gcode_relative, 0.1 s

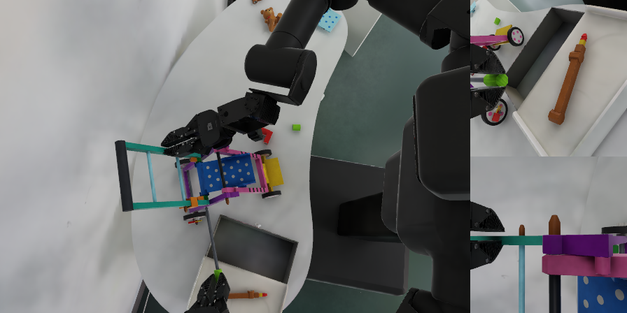R 520 9 261, 80 35 -49, -40 92 0, 12. L 345 278 171, -6 -57 -82, 86 38 -33, 18. Camera 329 160 963, 5 -23 -97, -98 -21 0

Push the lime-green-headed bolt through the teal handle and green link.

T1 G91 G1 X0.0 Y0.0 Z0.0 A0.0 B0.0 C0.0 S0.0
T2 G91 G1 X0.3 Y-2.2 Z-0.6 A0.0 B0.0 C0.0 S0.0
